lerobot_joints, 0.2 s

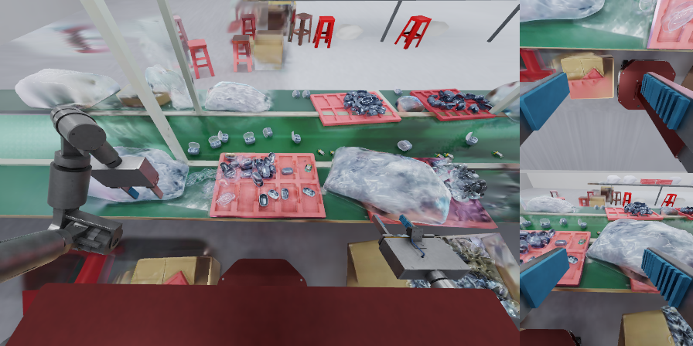R joints 46 -94 81 123 -35 -13 -154, 263 -389 262, 93 0 -37, 0 -100 2, 74. L joints -121 -77 111 -115 -33 138 -38, 343 388 266, -2 0 -100, 1 -100 0, 74. Torso joints 222. Base. Camera 59 1 787, 58 1 -81, 1 -100 -1
{"right_j1.pos": 46.1, "right_j2.pos": -94.0, "right_j3.pos": 80.6, "right_j4.pos": 123.0, "right_j5.pos": -34.7, "right_j6.pos": -13.1, "right_j7.pos": -154.4, "right_grip.pos": 100, "left_j1.pos": -121.3, "left_j2.pos": -77.4, "left_j3.pos": 110.7, "left_j4.pos": -115.0, "left_j5.pos": -33.2, "left_j6.pos": 138.1, "left_j7.pos": -38.2, "left_grip.pos": 100, "t1.pos": 222.0, "forward.pos": 0.0, "left.pos": 0.0, "turn_left.pos": 0.0}

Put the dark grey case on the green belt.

{"right_j1.pos": 46.1, "right_j2.pos": -94.0, "right_j3.pos": 80.6, "right_j4.pos": 123.0, "right_j5.pos": -34.7, "right_j6.pos": -13.1, "right_j7.pos": -154.4, "right_grip.pos": 100, "left_j1.pos": -121.3, "left_j2.pos": -77.4, "left_j3.pos": 110.7, "left_j4.pos": -115.0, "left_j5.pos": -33.2, "left_j6.pos": 138.1, "left_j7.pos": -38.2, "left_grip.pos": 100, "t1.pos": 222.0, "forward.pos": 7.6, "left.pos": -3.2, "turn_left.pos": 1.2}
